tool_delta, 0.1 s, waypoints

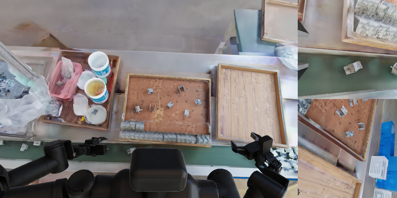R 447 1012 193, -31 56 77, 93 4 36, 107. L -238 1137 170, 48 84 26, 4 27 -96, 43. Camera 1227, 0 93 36, 100 0 0

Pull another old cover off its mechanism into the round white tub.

L508530502500506491501
